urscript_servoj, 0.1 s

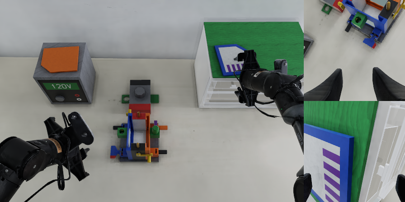R joints 0 97 -78 12 34 73, 472 -270 235, 67 11 -73, -73 -11 -68, 99. L joints -27 60 -55 1 61 32, 227 192 256, 44 -19 -87, -78 -57 -27, 36. Camera 4 4 865, 51 0 -86, 1 -100 0
servoj([-0.0042, 1.6954, -1.3632, 0.2121, 0.5852, 1.2751]) # right
rq_move(0) # right
servoj([-0.4645, 1.0438, -0.9614, 0.0162, 1.0708, 0.5627]) # left
rq_move(163) # left

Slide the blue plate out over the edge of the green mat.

servoj([0.0017, 1.6972, -1.3727, 0.1985, 0.5986, 1.2944]) # right
rq_move(1) # right
rq_move(162) # left
